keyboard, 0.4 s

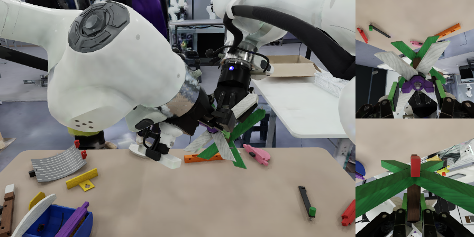R 97 301 545, -27 75 -60, 86 -9 -50, 21. L 66 256 494, 43 67 60, -82 1 58, 62. Camera 567, -1 44 90, 100 2 0

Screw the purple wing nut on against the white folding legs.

R> x21 L> a11 r18 s15 x1
